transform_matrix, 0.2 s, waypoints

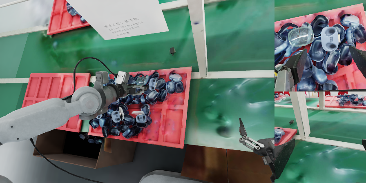R 416 -337 202, 92 25 -29, 26 -97 -1, 100. L 531 88 142, 41 -29 -86, -19 -96 23, 66. Camera 304 -200 861, 25 38 -89, 11 -93 -36
right matrix: 0.282 0.255 0.925 0.416 0.063 -0.967 0.248 -0.337 0.957 -0.011 -0.289 0.202; gripper: 0.100
left matrix: 0.890 -0.189 0.414 0.531 -0.070 -0.956 -0.286 0.088 0.450 0.225 -0.864 0.142; gripper: 0.066

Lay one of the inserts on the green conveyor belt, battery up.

left matrix: 0.890 -0.189 0.414 0.535 -0.067 -0.954 -0.291 0.083 0.450 0.231 -0.862 0.140
